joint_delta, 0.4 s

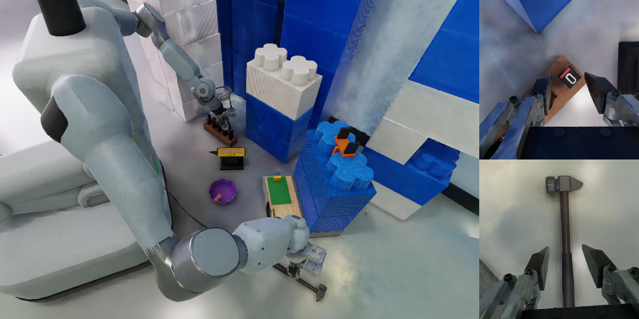R joints -20 30 -52 69 139 -8 44, 436 -518 77, 16 -21 -96, -79 -61 0, 43. L joints 10 -34 71 -92 -92 22 -24, 434 245 94, 34 -14 -93, -32 -95 2, 41. Camera 160 -642 1022, 21 58 -79, 94 -35 0

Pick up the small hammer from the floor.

R489499516494498497502501 L489498512500497496500499
